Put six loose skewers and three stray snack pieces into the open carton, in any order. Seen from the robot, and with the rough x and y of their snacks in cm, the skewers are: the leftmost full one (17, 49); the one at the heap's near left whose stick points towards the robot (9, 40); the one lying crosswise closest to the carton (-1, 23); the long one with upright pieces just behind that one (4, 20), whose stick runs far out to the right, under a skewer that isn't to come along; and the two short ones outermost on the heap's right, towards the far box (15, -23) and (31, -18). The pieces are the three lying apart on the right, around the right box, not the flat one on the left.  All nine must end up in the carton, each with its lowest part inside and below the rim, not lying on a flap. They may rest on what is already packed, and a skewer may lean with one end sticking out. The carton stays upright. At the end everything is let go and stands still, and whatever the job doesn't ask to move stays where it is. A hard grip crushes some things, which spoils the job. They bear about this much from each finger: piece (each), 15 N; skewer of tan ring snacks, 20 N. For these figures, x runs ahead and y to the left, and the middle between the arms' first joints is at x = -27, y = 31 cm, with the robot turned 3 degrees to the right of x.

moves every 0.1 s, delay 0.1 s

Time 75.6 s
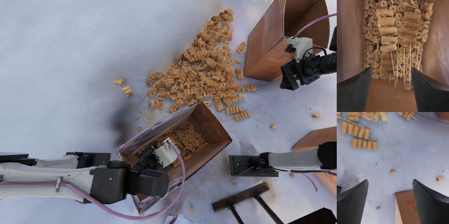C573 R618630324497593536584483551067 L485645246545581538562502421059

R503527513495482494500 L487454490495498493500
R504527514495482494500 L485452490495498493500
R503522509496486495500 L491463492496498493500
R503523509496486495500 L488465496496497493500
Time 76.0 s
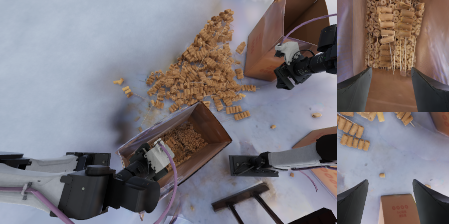C573 R619637328496595532574481565067 L481632243547580536563498422059

R503523510497485494500 L481466502495496496500
R504528512496483493500 L477459505495495496500
R503524508495487495500 L484465504495496494500
R503524508495487495500 L481471510495495494500
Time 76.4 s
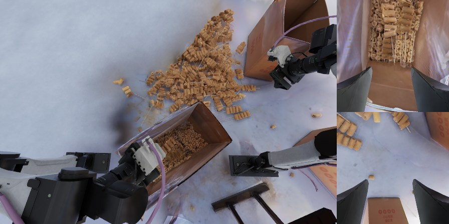C573 R621642332497595531563478574067 L476622243548580535565495424059

R504524510496486494500 L474479519495493498500
R504528512496484493500 L468478525494492499500
R503525507495487495500 L477480518495494497500
R503525507495486495500 L476483518495495497500
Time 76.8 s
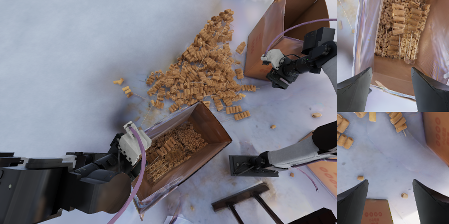C573 R622648335498596529552476582067 L469615249545581537570493429059

R504525509496485494500 L472488521495495500500
R504530511496483493500 L466489527496494501500
R503526506495487495500 L475489518497497499500
R503527506495486495500 L473490517497497500500
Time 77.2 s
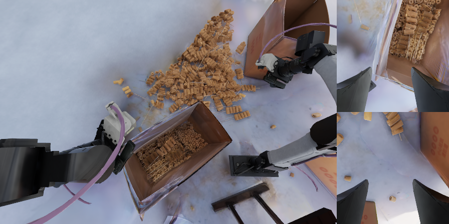C573 R624654339499596527539475589067 L461612257541583538577491437059

R503527509496485494500 L470492520497496501500
R504532511495484493500 L465493526497494501500
R503528506495487495500 L474493517498497500500
R503530507495487494500 L473493516498498500529
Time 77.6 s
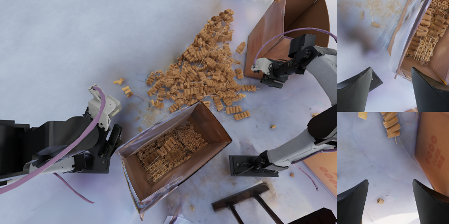C573 R625660342500597526526475593067 L452610265536584540583491444059

R504531510496485494500 L470495518498497501529
R505537513495484493500 L464496523498495502517
R503533507494487495500 L473495514
R503534508495488495500 L473495513498498500500
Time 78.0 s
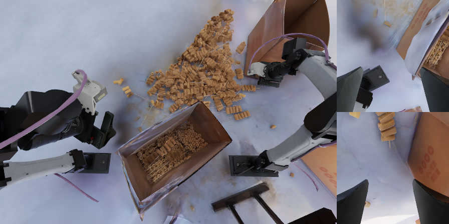C573 R627668347502597525513475596067 L442609273530586542588493452087

R504536512497489495500 L469496516498497501500
R505543515497488495500 L464497520498495501500
R503537507495491496500 L474496512
R502534502495494498500 L474497511499499500500
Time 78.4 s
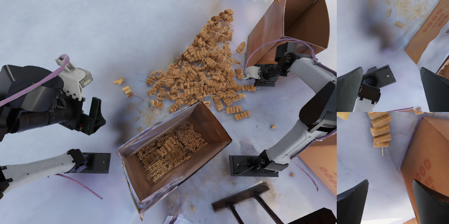C573 R628678352503597524502476597067 L432608281524587543592494461087

R502530503497496498500 L471497514499497501500
R502533503498497499500 L465497518499495501500
R501530498497498499500 L475498512
R500523494496499499500 L475500512499499501500
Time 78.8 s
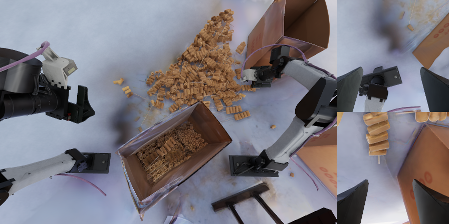C573 R629685355504597525497475597067 L422607287518588545595496470087

R500515494496499499500 L472501514498498501500
R500511495497500499500 L466501519498495502500
R500511495 L477501513
R500511495 L477502512498499500500
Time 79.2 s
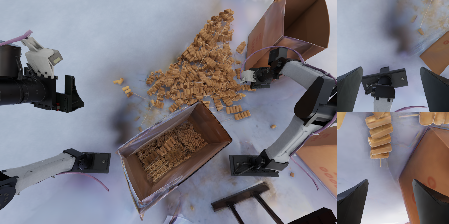C573 R629687354504597524497476597067 L412607294511588546598499478087

R500511495 L473501514499498500500
R500510495 L466501518499496500500
R499507497 L477501513
R499503499 L477502514499499499500
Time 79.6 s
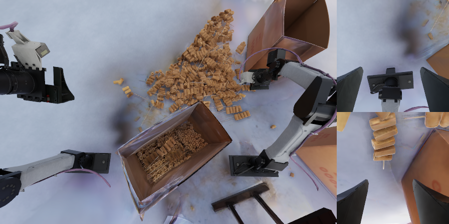C573 R629689353504597522497478598067 L401608299506589545599500486087

L476501514500499499500
L473501515501498499500
L478501514501499499500
L483500511501500499500
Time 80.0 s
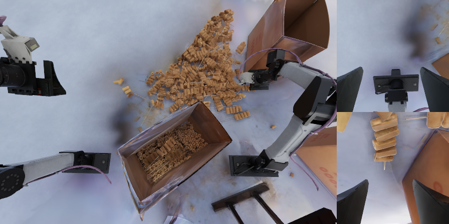C573 R629690353505598522497479598067 L392608304502590544600501492087

L486500509501500498500
L488500507
L491500506501501498500
L493500506
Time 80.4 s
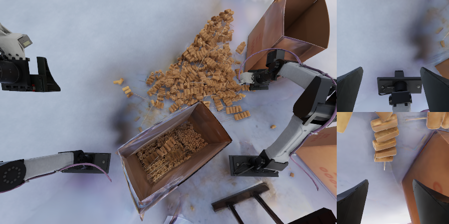C573 R629690353505598522497479598067 L387609306500590544600502495087

L494500506501501498500
L493500506
L493500505502500498500
L495500504
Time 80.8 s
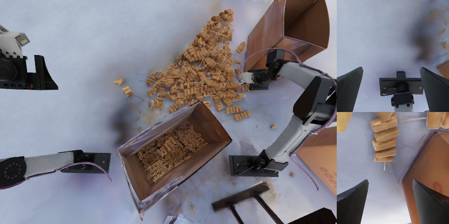C573 R629690353505598521497479598067 L384609308499590544600502496087

L498500502
hold
L500500501501501497500
L500500501501501497500
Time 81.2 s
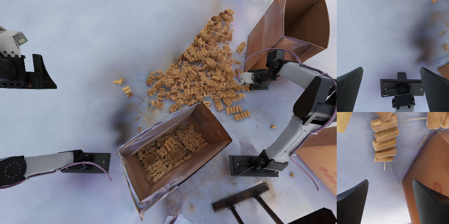C573 R629690353505598521497479598067 L383609309499590545600503497087

hold
hold
hold
hold
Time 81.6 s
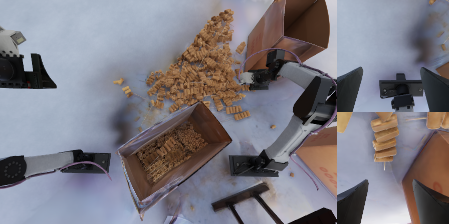C573 R629690353505598521497479598067 L383609309501589545600500496087

hold
hold
R500511501498500501500
R500522502496500501500
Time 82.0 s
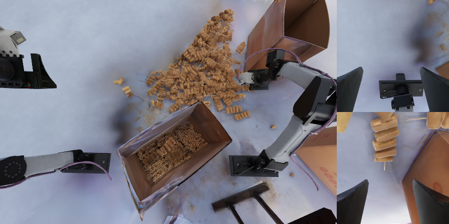C573 R629690353505598521497479598067 L383609309502589546600500496087

R500528503495500501500
R501524507497500501500
R502513511500500501500
R502507513501500500500
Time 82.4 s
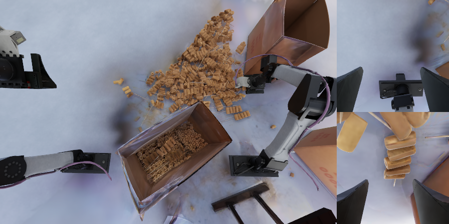C573 R628701350503599513497487599067 L383609309502589546600500496087

R502505513
R502505512501500500500
R502505511
R502504511
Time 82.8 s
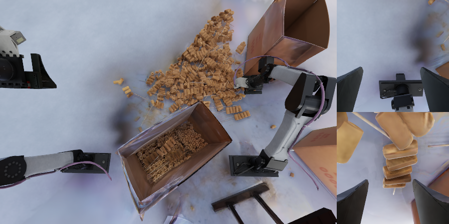C573 R629705351503599511497489599067 L383609309502589546600500496087

R502500509
R502500511502500500500
R502500511
R502501510501500500500
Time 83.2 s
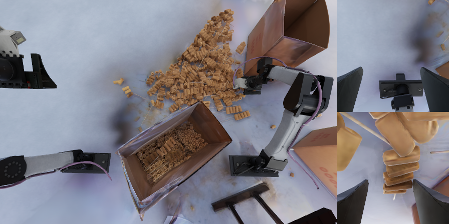C573 R629708352503599510497490599067 L383609309502589545600500496087

R502501509
R502500510
R501499508
R501499507
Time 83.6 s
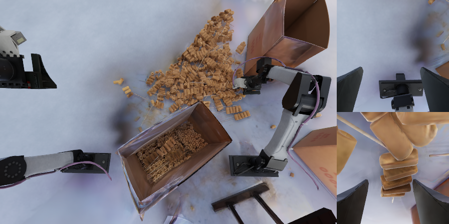C573 R629709352503599510497490599067 L383609309502589545600500496087

R501499507
R501499507
R501499506
R500499504
R500500503
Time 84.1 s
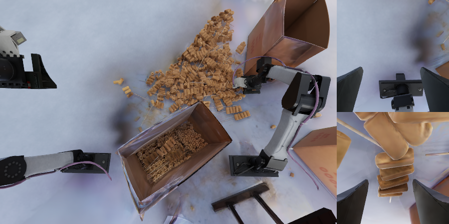C573 R629709353503599511497489599067 L383609309502589545600500496087

hold
hold
hold
hold
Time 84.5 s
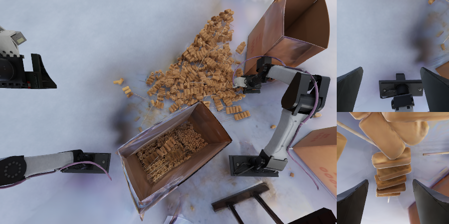C573 R629709354503599511497489599067 L383609309502589545600500496087

R499500500500500501494
R499500500500500501494
R500499500500500501489
R500499500500500501489
R500499501500500500489
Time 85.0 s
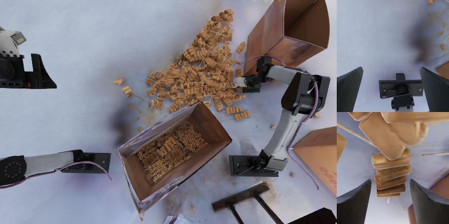C573 R629709354503599511497489599055 L383609309502589545600500496087

R501499500500500500489
R501499500500500500489
R501499500500500500489
R501499500500500500489
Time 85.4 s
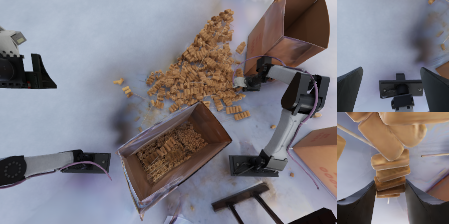C573 R629709355502599511497489599042 L383609309502589545600500496087

R501499500500500500494
R501499500500500500494
R502497500500500500494
R503496500500500500504
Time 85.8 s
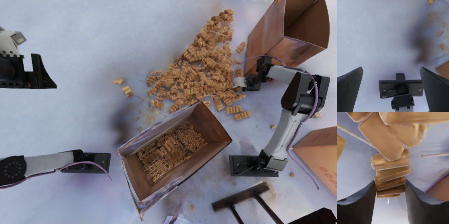C573 R629709354502599511496489599041 L383609309502589545600500496087

R504492500
R506488500
R507478501
R508468503
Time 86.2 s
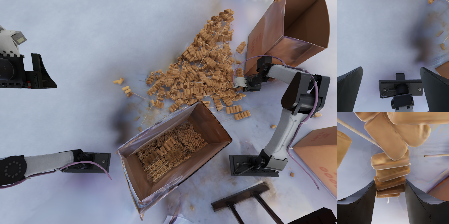C573 R629709353501600509496491600041 L383609309502589545600500496087

R493456501503500500500
R479445499505498500500
R466433496506498501500
R452431489505497502500
